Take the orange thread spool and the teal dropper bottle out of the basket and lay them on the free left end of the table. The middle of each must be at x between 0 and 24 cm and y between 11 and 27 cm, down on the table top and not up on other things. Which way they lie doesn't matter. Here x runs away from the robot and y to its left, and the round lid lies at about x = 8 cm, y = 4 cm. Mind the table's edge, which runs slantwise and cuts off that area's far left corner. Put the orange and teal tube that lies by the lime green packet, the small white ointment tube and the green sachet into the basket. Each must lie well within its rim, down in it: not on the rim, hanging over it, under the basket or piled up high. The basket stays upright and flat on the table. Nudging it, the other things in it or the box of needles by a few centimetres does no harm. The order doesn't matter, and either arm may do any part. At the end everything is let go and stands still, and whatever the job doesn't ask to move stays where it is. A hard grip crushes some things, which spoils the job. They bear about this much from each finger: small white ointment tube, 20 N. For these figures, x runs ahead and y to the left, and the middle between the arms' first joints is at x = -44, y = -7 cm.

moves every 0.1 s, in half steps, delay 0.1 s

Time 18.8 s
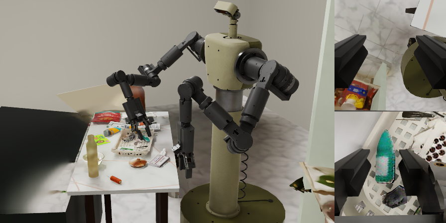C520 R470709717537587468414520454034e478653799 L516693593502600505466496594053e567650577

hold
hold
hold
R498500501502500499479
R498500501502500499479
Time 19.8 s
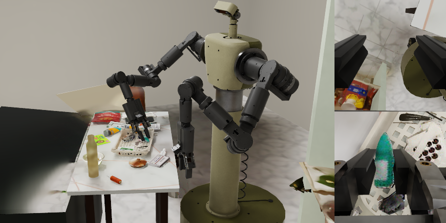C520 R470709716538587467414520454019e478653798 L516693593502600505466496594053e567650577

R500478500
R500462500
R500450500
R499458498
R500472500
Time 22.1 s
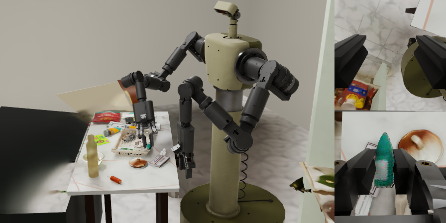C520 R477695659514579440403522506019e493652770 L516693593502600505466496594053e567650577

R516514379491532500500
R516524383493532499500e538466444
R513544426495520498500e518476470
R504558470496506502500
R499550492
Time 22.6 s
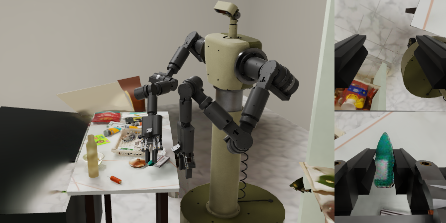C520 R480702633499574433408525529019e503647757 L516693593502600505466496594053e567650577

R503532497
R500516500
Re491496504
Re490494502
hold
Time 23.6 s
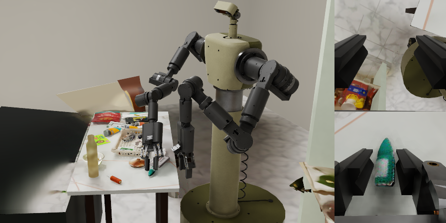C520 R480709632499574433408525529036e503647758 L516693593502600505466496594053e567650577

R501466506500500500508
R503444527507498501500e465484515
R507422545512498503500e453472517
R514448581529494507500
R525486616544490507500
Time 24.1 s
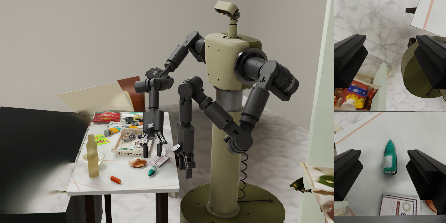C520 R482696640499580439407522530052e497644760 L516693593502600505466496594053e567650577

R526496624549490507500
R526496624549492507500
R526502613544492507500
R524508603540492506500e493464488
R517508573528494503500e491472495
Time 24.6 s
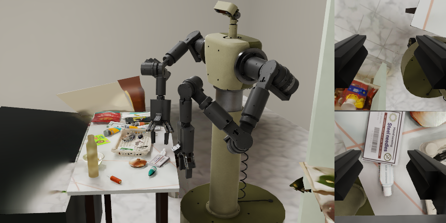C520 R489696673497598479404503528052e493634757 L516693593502600505466496594053e567650577

R508508547519496503500
R505504522509500500500
hold
hold
hold
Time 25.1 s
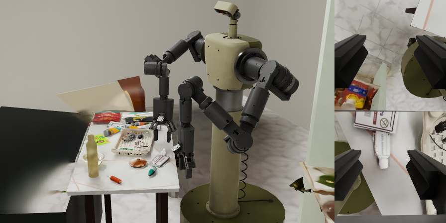C520 R492697681496599491404499527052e492631757 L516693593502600505466496594053e567650577

R499512498500498500488
R501524497500498500488
R504542494500496500491
R503558492500494500500
R504552494
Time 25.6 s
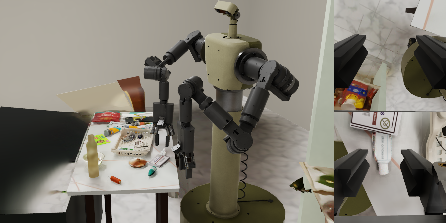C520 R492704680497599490403499525037e493633757 L516693593502600505466496594053e567650577

R504542494500496500500
R503532497
R501522497
R501512497
R500504500
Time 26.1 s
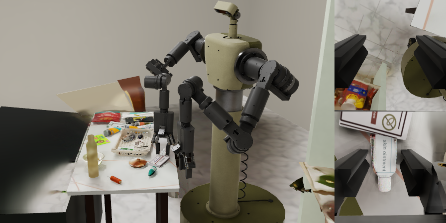C520 R492713679497599490403499522037e495636757 L516693593502600505466496594053e567650577

Re493494503
Re493494503
hold
hold
hold
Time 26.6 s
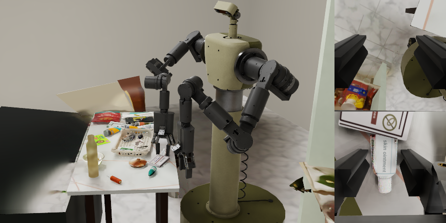C520 R492713679497599490402499522037e495636757 L516693593502600505466496594053e567650577

hold
R500498500500498500489
R502498499500498500489
R500500500500500500491
hold
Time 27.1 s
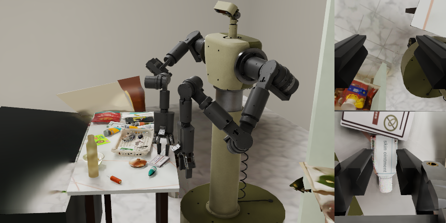C520 R493713679497599490402499521026e494635757 L516693593502600505466496594053e567650577

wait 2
R502492510
R504486520
R503466516
R501444508
R501448502
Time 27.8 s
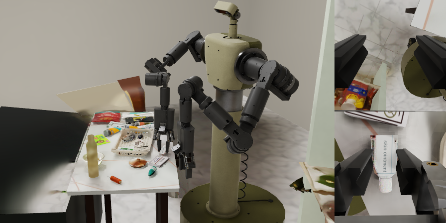C520 R493708682497600491402499522026e492636759 L516693593502600505466496594053e567650577

R500462500
R500480500
R500494500
hold
hold
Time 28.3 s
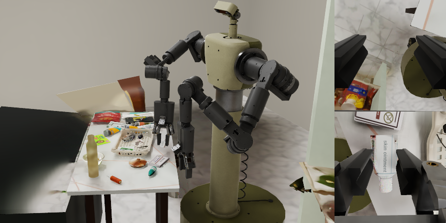C520 R493701682497599491402499522026e490632758 L516693593502600505466496594053e567650577

R489496505
R474494511502498499500
R444488522504494500500
R423482530504492500500
R404486536504494500500
R395492540506494499500
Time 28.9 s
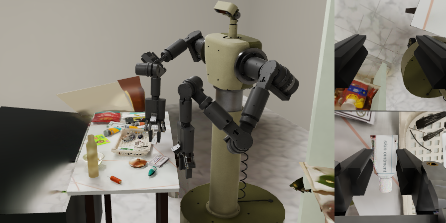C520 R480699688498600493401499516026e486628761 L516693593502600505466496594053e567650577

R391498541506492499500
R391500541506492499500
R395512540506494499500
R401524537506494499500
R441540524
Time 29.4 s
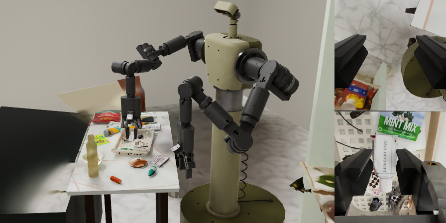C520 R451700699499600500400499508026e481618763 L516693593502600505466496594053e567650577

R479550507
R494544501
R498528501e511500486
R502512499
hold
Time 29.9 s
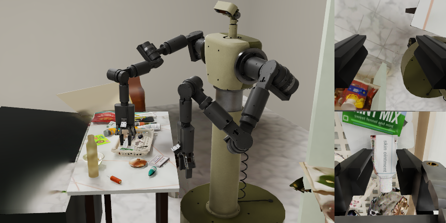C520 R445710701499600500400499508026e483616760 L516693593502600505466496594053e567650577

hold
hold
R500500500500498500527e506492493
R500500500500498500527e506492493
R498484501500500500519
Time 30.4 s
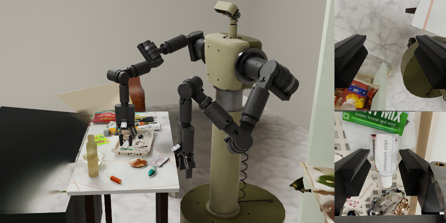C520 R446710701499600501400499507041e482615760 L516693593502600505466496594053e567650577

R495472504
R488452518500504500500
R483436531497506499500e460518553
R467448563494514501500e443540589
R454464588492522501500
